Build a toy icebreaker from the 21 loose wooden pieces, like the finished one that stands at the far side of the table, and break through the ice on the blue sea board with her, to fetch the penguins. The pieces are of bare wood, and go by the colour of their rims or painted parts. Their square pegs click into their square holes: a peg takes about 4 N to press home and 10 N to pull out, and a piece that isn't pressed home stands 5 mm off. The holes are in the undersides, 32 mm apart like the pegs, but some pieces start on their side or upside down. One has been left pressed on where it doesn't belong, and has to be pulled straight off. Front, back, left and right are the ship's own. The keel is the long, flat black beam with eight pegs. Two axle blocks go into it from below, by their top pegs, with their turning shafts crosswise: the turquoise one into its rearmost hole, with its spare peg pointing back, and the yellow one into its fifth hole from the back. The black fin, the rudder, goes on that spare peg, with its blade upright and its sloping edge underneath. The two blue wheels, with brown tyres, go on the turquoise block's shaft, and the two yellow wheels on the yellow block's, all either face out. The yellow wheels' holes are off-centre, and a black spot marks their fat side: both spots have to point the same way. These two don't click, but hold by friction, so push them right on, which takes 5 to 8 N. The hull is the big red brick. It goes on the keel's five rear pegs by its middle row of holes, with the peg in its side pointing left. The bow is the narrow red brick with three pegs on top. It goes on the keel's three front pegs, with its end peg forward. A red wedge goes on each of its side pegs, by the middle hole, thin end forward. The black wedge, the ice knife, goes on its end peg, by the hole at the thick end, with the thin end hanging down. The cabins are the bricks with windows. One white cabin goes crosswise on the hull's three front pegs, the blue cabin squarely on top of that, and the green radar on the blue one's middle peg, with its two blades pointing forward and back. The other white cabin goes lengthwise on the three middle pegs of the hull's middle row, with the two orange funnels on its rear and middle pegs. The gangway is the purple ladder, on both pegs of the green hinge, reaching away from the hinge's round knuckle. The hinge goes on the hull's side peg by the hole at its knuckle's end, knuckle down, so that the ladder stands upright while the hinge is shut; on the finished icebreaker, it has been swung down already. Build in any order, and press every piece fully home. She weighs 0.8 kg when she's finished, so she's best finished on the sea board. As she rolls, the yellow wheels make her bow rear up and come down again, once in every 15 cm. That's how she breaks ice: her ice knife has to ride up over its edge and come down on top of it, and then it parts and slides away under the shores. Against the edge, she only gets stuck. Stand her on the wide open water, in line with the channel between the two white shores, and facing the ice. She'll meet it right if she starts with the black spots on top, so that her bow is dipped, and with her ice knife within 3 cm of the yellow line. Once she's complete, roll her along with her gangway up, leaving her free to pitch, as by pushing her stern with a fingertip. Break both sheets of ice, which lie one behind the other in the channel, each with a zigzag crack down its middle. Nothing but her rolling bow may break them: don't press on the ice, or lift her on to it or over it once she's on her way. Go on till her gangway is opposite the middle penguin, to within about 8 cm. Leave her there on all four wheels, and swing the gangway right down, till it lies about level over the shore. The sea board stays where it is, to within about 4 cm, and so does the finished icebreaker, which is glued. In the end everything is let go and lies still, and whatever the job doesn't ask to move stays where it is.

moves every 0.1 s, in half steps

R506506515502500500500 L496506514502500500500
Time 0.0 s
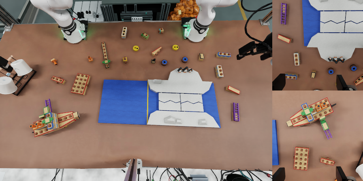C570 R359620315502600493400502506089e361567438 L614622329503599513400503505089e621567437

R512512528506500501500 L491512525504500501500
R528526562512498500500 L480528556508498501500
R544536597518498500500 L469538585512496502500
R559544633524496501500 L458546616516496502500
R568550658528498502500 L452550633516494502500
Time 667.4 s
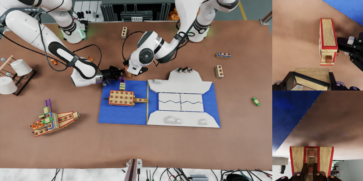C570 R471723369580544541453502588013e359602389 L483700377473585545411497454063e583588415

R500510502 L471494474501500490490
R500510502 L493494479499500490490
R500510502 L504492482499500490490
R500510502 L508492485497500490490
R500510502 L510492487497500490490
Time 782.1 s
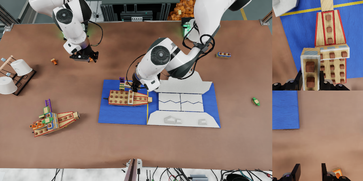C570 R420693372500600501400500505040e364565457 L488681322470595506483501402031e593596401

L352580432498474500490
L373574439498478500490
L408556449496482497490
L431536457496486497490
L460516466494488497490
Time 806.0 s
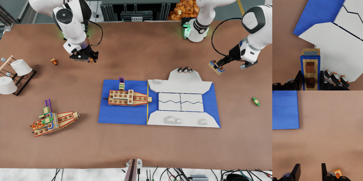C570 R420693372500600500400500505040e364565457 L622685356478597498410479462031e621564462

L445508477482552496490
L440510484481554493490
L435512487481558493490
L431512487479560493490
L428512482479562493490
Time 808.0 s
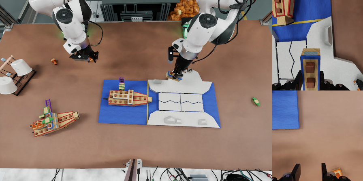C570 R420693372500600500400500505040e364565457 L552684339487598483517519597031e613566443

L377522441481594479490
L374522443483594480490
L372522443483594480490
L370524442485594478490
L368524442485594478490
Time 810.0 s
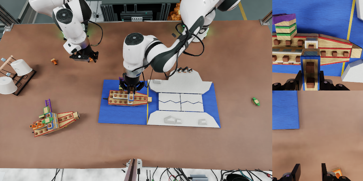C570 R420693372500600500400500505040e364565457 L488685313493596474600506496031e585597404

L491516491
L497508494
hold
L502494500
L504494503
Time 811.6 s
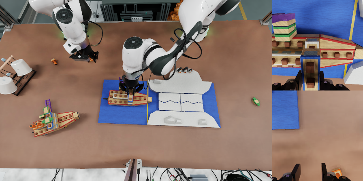C570 R420693372500600500400500505040e364565457 L487689312493597475600506495031e585599403

L497526504
L494518499
L493512495
L491508493496498503490
L491508493496498503490
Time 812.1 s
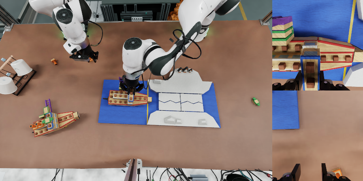C570 R420693372500600500400500505040e364565457 L488691313494597475600505494031e585599403

L491508493496496503490
L493510495
L495508495
L496506497
L498502498
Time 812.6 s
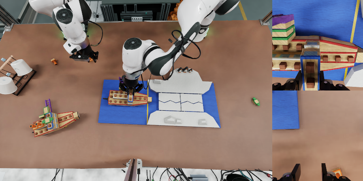C570 R420693372500600500400500505040e364565457 L487692313493596473600506496031e584600403

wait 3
L498504498
L498506498
L498508498502502500490
L496510497
L496512497
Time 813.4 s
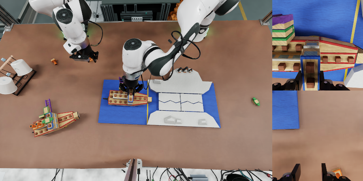C570 R420693372500600500400500505040e364565457 L487693313493596474600506496031e584600403

L497512496
L497516496
L497522496
L497526496
L496530497
L498526498
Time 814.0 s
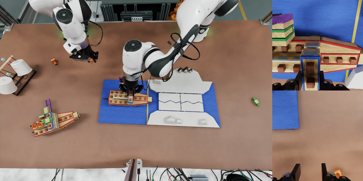C570 R420693372500600500400500505040e364565457 L487694312493596473600506495031e584601402

L498518500
L500518500
L500518500
L500518498
L500518500
L500518500
L500518500
L500518500
L500518500
L500518500
L500518500
L500518500
L500524498
L500530498
L498538498
L498546498
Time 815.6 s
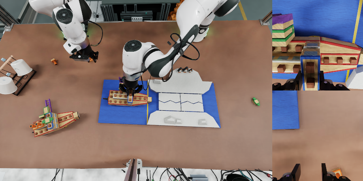C570 R420693372500600500400500505040e364565457 L486695312493596473600506495031e584601402

L498550498
L498552498
L498548500
L500548500
L500542500
L502536498
L502518498
L504502499
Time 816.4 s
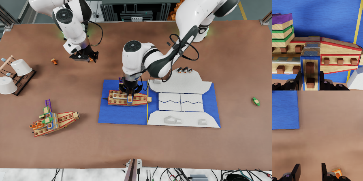C570 R420693372500600500400500505040e364565457 L486695312492596473600506495031e583602402

L504502499504498499514
L504502499504498499509
L504502499504498499509
hold
L500490498
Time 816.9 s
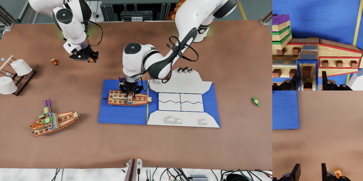C570 R420693372500600500400500505040e364565457 L487698312493596474600506495040e583602401

L498482500
L500482502
L497488506
L497494510
L496498512
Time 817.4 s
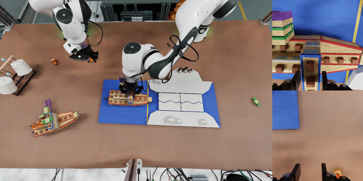C570 R420693372500600500400500505040e364565457 L487696311494596474600505496040e583603401

L499500508
L501500506
L504500503
L504500503
L504500503
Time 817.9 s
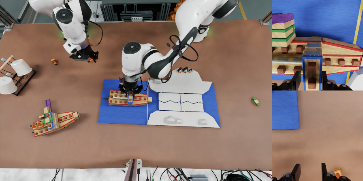C570 R420693372500600500400500505040e364565457 L486696312493596474600506496040e583603401

L504500503
L504498503
L504498503
L504498503
L504498501
L504498501
L504498503
L504498501
L504500501
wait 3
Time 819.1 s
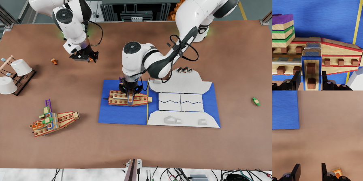C570 R420693372500600500400500505040e364565457 L486696312493596475600506496040e583602401

hold
hold
hold
hold
R492510511504496501517 L499484504
R483518520508492501517 L501466508
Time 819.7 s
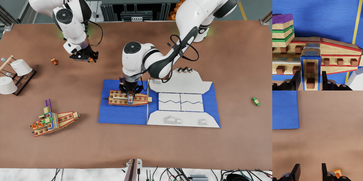C570 R420693373500600501400500505047e364565457 L487695312493596475600506496040e584602402

R464538546516480504516 L504442515
R449554566522472505500 L509426521
R432570586528464504500 L537436523502492502500
R423580597534460504500 L564454521504486503500
R427574591532462502500 L611480515507472505500
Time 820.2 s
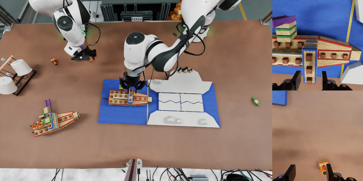C570 R411703384496599511401497488057e364565457 L489685314493596474600507497040e586595405

R437568582530466502500 L648498512509460509500
R458550561524474499500 L672506511509450511500
R474538547520480499500 L686508513506444513500
R488524527514486500500 L689506517506442513500
R498514516510492499500 L687504519506442513500
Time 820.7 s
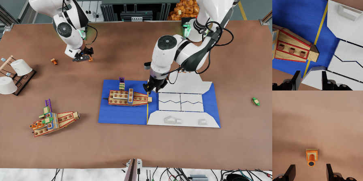C570 R402712395493597522404499473057e364565456 L520686314495598480596510526040e601583411

R503508508508496499500 L685502519504442513500
R505506507506496499500 L684500514505442511500
R503504504506498499500 L682500510503442510500
R503504504506498499500 L681500508503442508500
R503504504506498501500 L679498506503440508500
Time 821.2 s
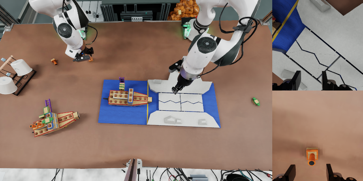C570 R402712395493597523404500471057e364565455 L557688316496599485580512559040e613573422

R504504503 L677498503503440508500
R504502499 L675496501501440508500
R505500495 L676498497501442508500
R503498494 L676498497501442506500
R501498496 L674498495501442506500
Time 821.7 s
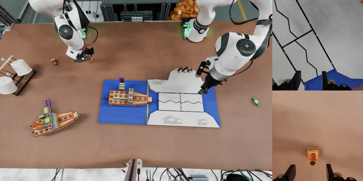C570 R402713396492596525404500470057e365565453 L594690318496599489553511584040e619569430

L674498493501442504500
L672498493503440504500
L674498493503440504500
L674498495506442503500
L674498493506442503500
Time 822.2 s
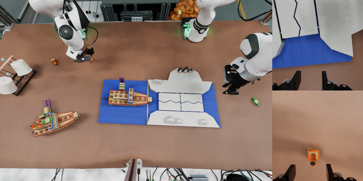C570 R402713396492596525404500471057e365565453 L633691320498600492515509598040e626569431

L675498489508442503500
L674500481508442503500
L677504473508442503500
L680512465508442501500
L685518462508440501500
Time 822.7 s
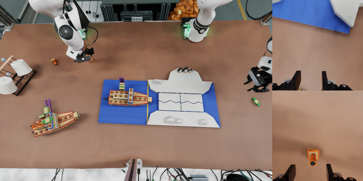C570 R402713396492596525404500471057e365565453 L667690323499600495479505598040e633571429

L683520462508442501500
L681520461508444501500
L659518461508452499500
L638518460506458499500
L600516459506468499500
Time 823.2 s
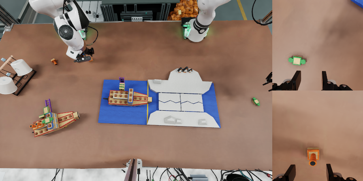C570 R402713396492596525404500471057e365565453 L697692323499600498450501587040e642576421

L574514459504476499500
L543510461504486499500
L527508465502490498500
L516506470502494498500
L514506472
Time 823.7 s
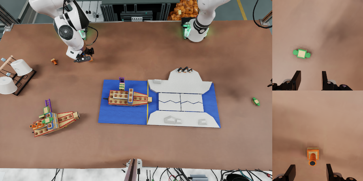C570 R402713396492596526404500471057e365565453 L703693322499600499444500583040e645579417

L512506473
L512506473
L512506473
L511502475
L508498483
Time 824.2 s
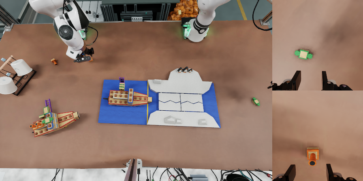C570 R402713396492596526404500471057e365565453 L704694319499600500443499582040e646581415

L505494491
L504492501
L503492504
L501494508
L499496508
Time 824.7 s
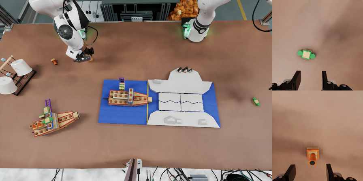C570 R402713396492596525404500471057e364565453 L705694318500600500443500582040e647582413

L499498508
L497498508
L497498508
L497498508
L497498508
L497498508
R499516504 L497498506
R497532508500502500500 L497498506
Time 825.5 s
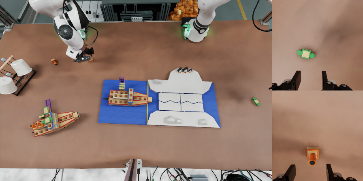C570 R402713396492596525404500471057e364565453 L705694318500600500443500582040e647582414

R496554514 L497498504
R496568514
R498570512502504500500
R503566510
R507560507
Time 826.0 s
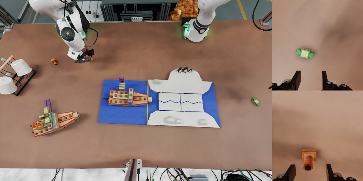C570 R399721399491597525404499471057e367565449 L705693319500600501443499582040e646581414

R509552505
R511546506
R511536506
R513532506501504496500
R513532506501504496500
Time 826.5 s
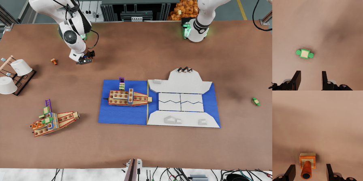C570 R399726399491596525404498471057e370566444 L705693319500600501443499582040e646581414

R511534508501504496500
R511534508503504496500
R511530508503504496500
R512524504
R514520502
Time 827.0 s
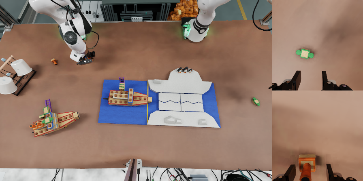C570 R399729400491596525404499471057e371567442 L705693319500600500443500582040e646581414

R514518502
R514516502
R514516502
R510516501
R508512501
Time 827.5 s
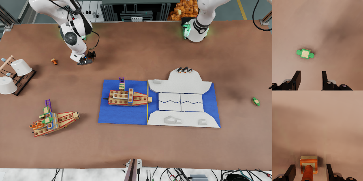C570 R400730401493596525404500472057e372567440 L705693319500600500443500582040e646581414

R506506499
R504502497
R505498495
R503496496
R500496498
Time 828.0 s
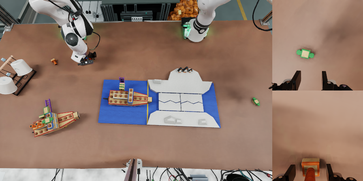C570 R401731400493596525404500472057e373568439 L705693319500600500443500582040e646581414

hold
R498498502
R498498502
R498498502
R498498502
R498498502
R498498502
R498498502
R498498502
R498498502
R498498502500500500460
R500498502500500500460
R500498502500500500460
